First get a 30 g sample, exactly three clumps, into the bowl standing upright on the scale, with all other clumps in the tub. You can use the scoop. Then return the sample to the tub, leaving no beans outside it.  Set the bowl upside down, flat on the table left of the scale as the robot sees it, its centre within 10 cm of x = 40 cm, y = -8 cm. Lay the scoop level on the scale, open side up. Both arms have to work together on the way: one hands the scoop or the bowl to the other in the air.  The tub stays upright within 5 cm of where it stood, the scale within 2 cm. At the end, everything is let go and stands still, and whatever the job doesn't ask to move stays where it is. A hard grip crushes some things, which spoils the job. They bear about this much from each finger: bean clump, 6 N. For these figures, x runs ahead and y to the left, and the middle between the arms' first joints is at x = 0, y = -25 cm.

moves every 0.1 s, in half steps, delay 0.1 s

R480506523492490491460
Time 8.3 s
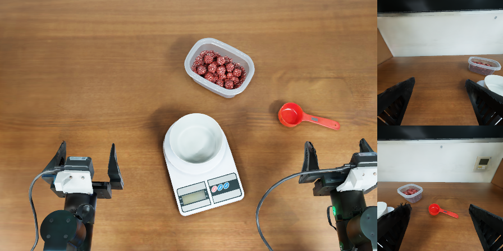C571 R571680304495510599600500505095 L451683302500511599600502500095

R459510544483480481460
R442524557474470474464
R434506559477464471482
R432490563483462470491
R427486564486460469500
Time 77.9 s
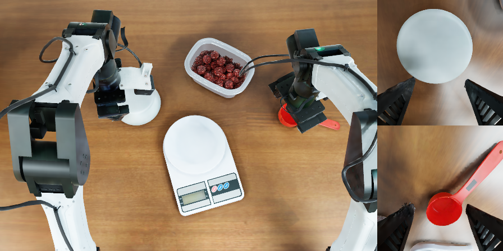C571 R561721336499600499550500414083 L455715339498600493521494402094

R504508489 L484420516514502499500
R504508489 L485422519517502498500
R504508489 L487426515516502500500
R505506491 L491430516516502500500
R503502495 L491432516516502500500
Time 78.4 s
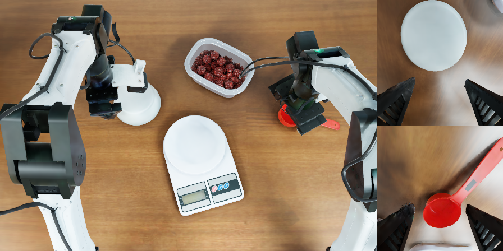C571 R561722335500600498550499413083 L452710338499600492520493402094

L492432514516502500500
L490430513516502500500
L492432514516502500500
L496438516516500500500
L498444515514500499500
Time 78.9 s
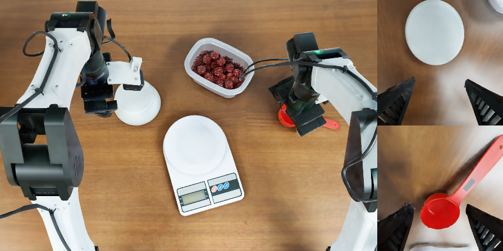C571 R562723334500600497549498413083 L451707338499600493520493402094

L499446513514500499500
L499448513514500499500
L499450513514500499500
L500456512512500500500
L501472507507502499500
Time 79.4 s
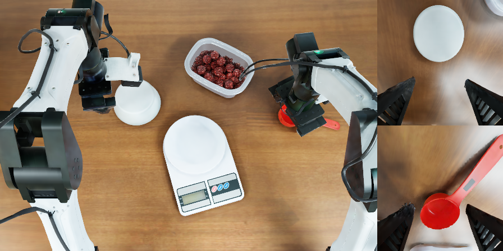C571 R562723334500600497549498413083 L450703339499600497520497402094

L502492501
L501504498
L501504498
L501504498
L501504498
L501504498
L501504498
L501504498
L501504498
L501504498
L501504498
L501504498
L501504498
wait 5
R502498501500500500471
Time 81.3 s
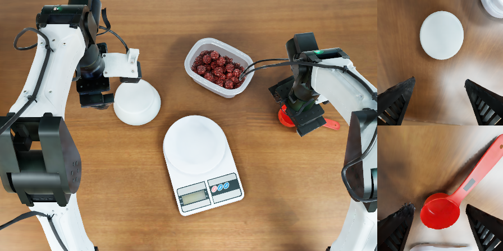C571 R562723334500600497549498413083 L450700340499600499519500402094

R502500501500500500470
R499500502500500500485
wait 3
R500490500500500500507
R499480502
R500454504
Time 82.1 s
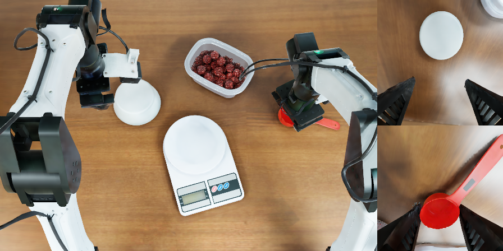C571 R562723334500600497549498413057 L451700340499600499519499402094

R500432509
R498414520508500502500
R497412521509500500500
R497440517506500501500
R498468515506500501500
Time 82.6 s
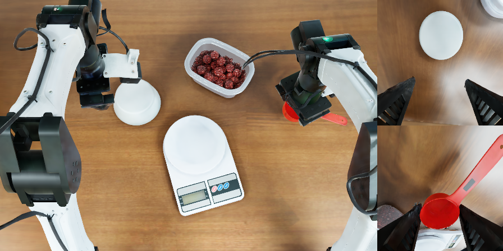C571 R562710333500600496549497413057 L451700340499600499519499402094

R499488511
R500492509
R500492509
R500492509
R501494507
R500496504
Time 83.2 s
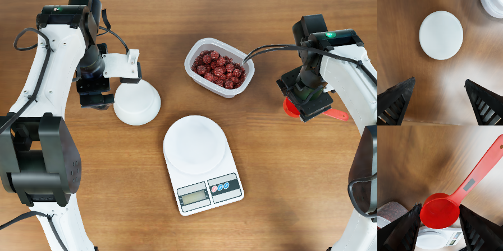C571 R561708334499600498549499413057 L451700340499600499519499402094

hold
hold
hold
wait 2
R477490492500496500500
R453478485
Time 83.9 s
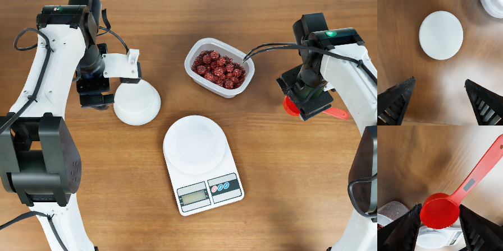C571 R561707335499600498549499413057 L451700340499600499519499402094

R423466477502492501500
R397456474504490500500
R385460472506492501500
R380470469506494501500
R377484465503496502500
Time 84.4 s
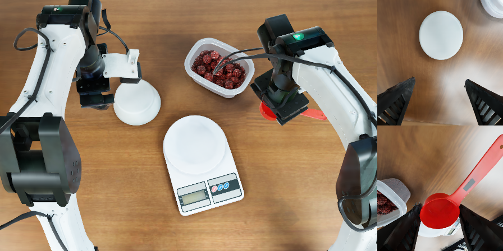C571 R544702329500600497557498418057 L451700340499600499519499402094

R377492462503496502500
R375498461502496501500
R376508459498496499500
R376518459497496498500
R377526458495496497500
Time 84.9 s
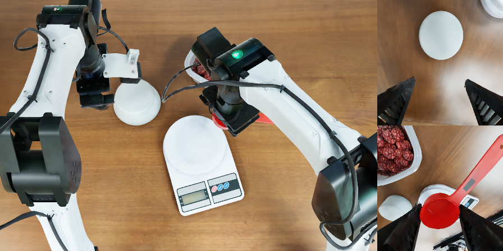C571 R517697322497600502564503423057 L451700340499600499519499402094

R380528457496498495500
R380528460498496496500
R410550467
R441574478496502495500
R475580488495504493500
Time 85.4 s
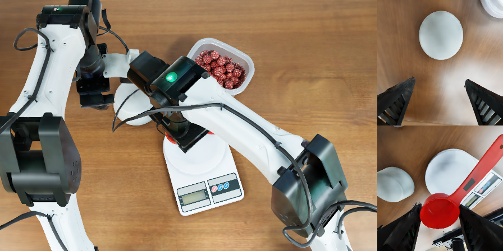C571 R494699314496600501569504428057 L451700340499600499519499402094

R493580492495504493500
R503566486493502492500
R508554482493502489500
R505542482494500490500
R504540484494500490500
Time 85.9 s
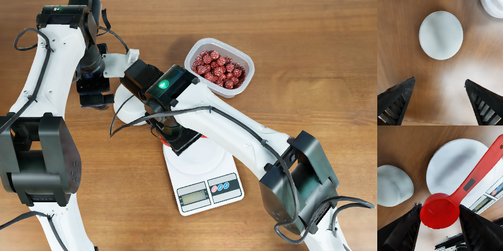C571 R491705315495600502568505427057 L451700340499600499519499402094

R504540484494500490500
R504540484493500492500
R505536487495500493500
R504522493
R501508498
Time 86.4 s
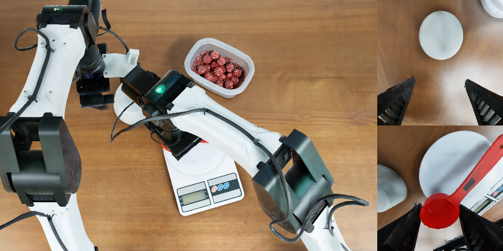C571 R491710313498600499568500427057 L451700340499600499519499402094

hold
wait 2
R503506499
R503510499499500497500
R504512498498500496500
R503512499498500496500
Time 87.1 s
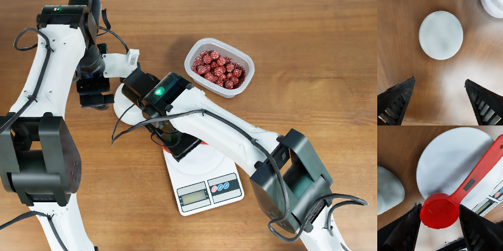C571 R492712313499600499568500427057 L451700340499600499519499402094

R503512499498500496500
R503512499
R503514499498500496500
R504518498497500494500
R500500500500500500500
R500500500
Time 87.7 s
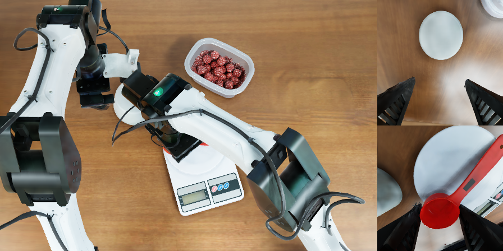C571 R492713312500600498568499427057 L451700340499600499519499402094

hold
hold
R501500498498500499528
R503500499498500499528
R501500498500500500515
hold
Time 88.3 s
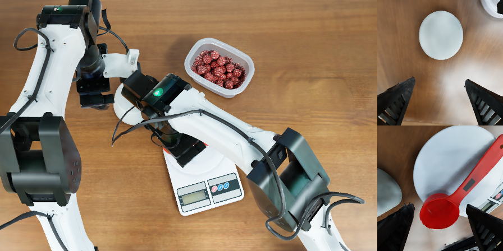C571 R492713312500600498568498427084 L451700340499600499519499402094

hold
hold
R499478502
R499460502
R501434498501500503511
R501414498503500506511
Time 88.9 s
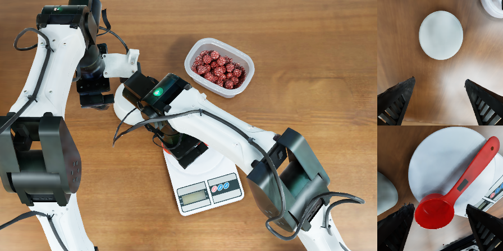C571 R494712311503600496568495427087 L451700340499600499519499402094

R513398489507500508505
R523378481509500512500
R513392489511500513500
R504426498509500512500
R496462502507500508500
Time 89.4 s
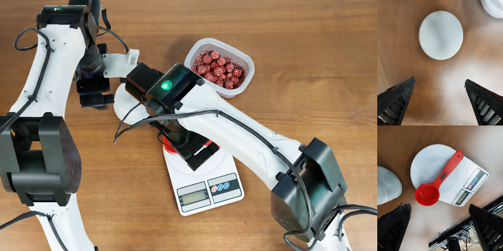C571 R498698307503600496568495427094 L451700340499600499519499402094

R496474502504500505500
R496474502504500505500
R496474502505500507500
R495474504505500507500
R496476502505500507500
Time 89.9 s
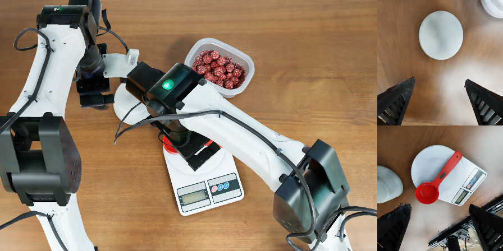C571 R498697307503600496568495427094 L451700340499600499519499402094

R496480502504500505500
R496488502
R496496502
hold
hold
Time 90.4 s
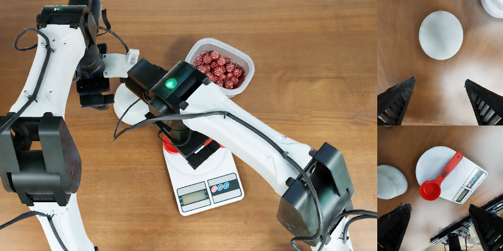C571 R497694308500600498568499427094 L451700340499600499519499402094

hold
hold
hold
hold
hold
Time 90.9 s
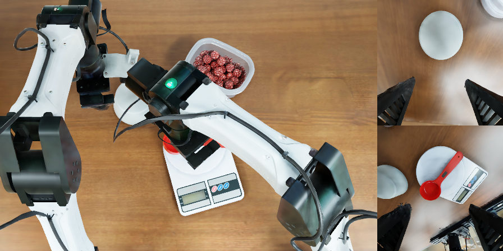C571 R497694308500600498568499427094 L451700340499600499519499402094

hold
hold
hold
hold
hold
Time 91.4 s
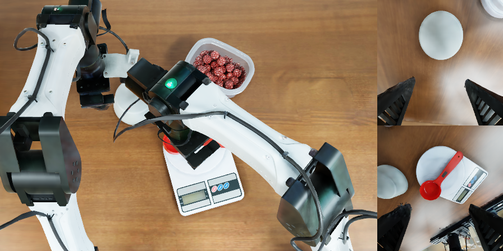C571 R497694308500600498568499427094 L451700340499600499519499402094

done
